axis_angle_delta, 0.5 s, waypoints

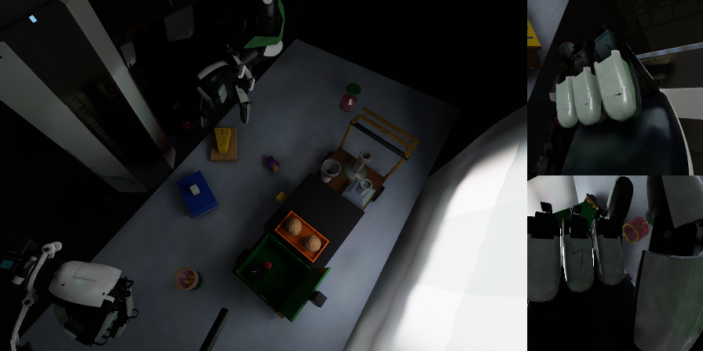R 391 -327 150, 25 -24 -94, -71 -71 -1, 24, tips 39 93 67, 40 44 72, 23 74 8, 39 72 -5, 53 72 -17. L 203 181 70, 35 -35 -87, -71 -71 0, 89, tips 24 -129 74, 26 -13 79, 20 -74 9, 32 -73 -5, 47 -73 -20. Camera 578 -108 717, -26 32 -91, 77 63 0

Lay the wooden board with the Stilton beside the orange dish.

right position: 0.0 0.0 0.0; rotation: 0.99 -0.09 0.11 0.1; gripper: 2.9; thumb: 0.0 -0.1 0.0; index: 0.0 0.1 0.0; middle: 0.0 0.0 0.0
left position: -1.2 0.2 -1.3; rotation: 0.03 -0.09 -1.00 3.2; gripper: 9.5; thumb: 0.0 0.0 0.0; index: 0.0 0.0 0.0
